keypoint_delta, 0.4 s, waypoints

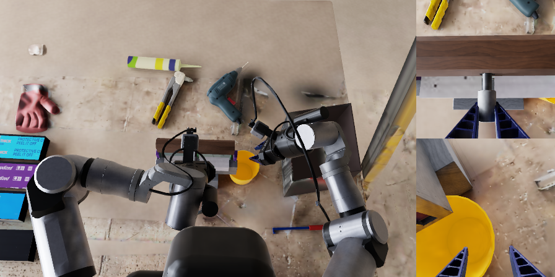R 138 1070 433, -58 80 18, 47 15 87, 43. L -53 944 351, 2 79 62, 100 0 -3, 18. Camera 1173, -1 91 41, 100 1 0

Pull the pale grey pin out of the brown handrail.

R500412487487486458462479504 L468494458470506493506508485
